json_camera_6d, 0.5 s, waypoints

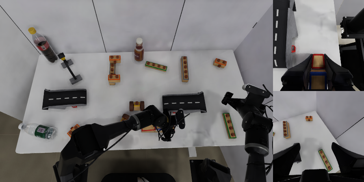R 441 36 727, 29 -30 91, 91 37 -17, 99. L 172 177 813, 48 38 79, 0 90 -44, 31. Camera 852, 0 -43 -90
{"right": {"position": [0.441, 0.036, 0.727], "rotation": [0.289, -0.878, -0.382, 0.912, 0.374, -0.170], "gripper": 0.099}, "left": {"position": [0.172, 0.177, 0.813], "rotation": [0.877, -0.213, -0.431, 0.003, 0.899, -0.438], "gripper": 0.031}}

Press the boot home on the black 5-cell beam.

{"right": {"position": [0.441, 0.036, 0.727], "rotation": [0.289, -0.878, -0.383, 0.912, 0.374, -0.169], "gripper": 0.100}, "left": {"position": [0.172, 0.179, 0.823], "rotation": [0.873, -0.213, -0.438, 0.001, 0.900, -0.437], "gripper": 0.047}}
